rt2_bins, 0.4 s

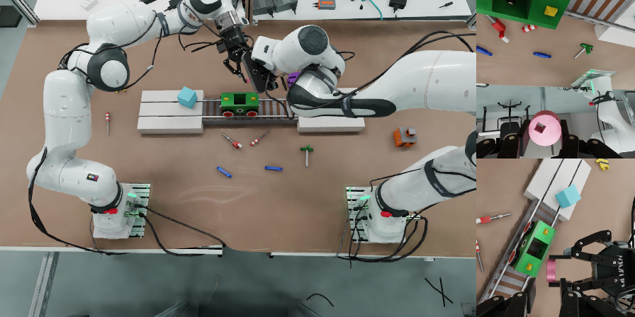R 368 -30 352, 38 31 -87, 77 41 49, 32. L 401 -4 300, -77 -40 -50, 39 -91 13, 38. Camera -248 14 1157, 36 2 -93, 1 -100 -2

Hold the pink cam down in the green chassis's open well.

0 128 128 128 128 128 128 162 128 128 128 128 128 128 255
